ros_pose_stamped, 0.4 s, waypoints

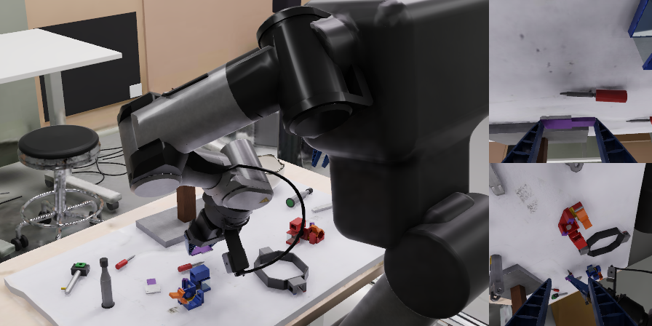R 323 -251 159, -6 65 -76, -90 29 32, 38. L 382 72 42, 55 -9 -83, 16 99 0, 49. Camera -554 884 768, 65 -65 -40, -71 -70 0
right_pose: {position: {x: 0.3233, y: -0.2510, z: 0.1589}, orientation: {x: -0.510, y: 0.788, z: 0.307, w: 0.159}}
right_gripper: {position: 0.0382}
left_pose: {position: {x: 0.3822, y: 0.0722, z: 0.0422}, orientation: {x: 0.079, y: 0.953, z: -0.022, w: 0.292}}
left_gripper: {position: 0.0489}

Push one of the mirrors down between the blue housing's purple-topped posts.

right_pose: {position: {x: 0.3232, y: -0.2511, z: 0.1589}, orientation: {x: -0.510, y: 0.788, z: 0.307, w: 0.158}}
right_gripper: {position: 0.0385}
left_pose: {position: {x: 0.3526, y: 0.0862, z: 0.0452}, orientation: {x: 0.081, y: 0.954, z: -0.021, w: 0.288}}
left_gripper: {position: 0.0056}
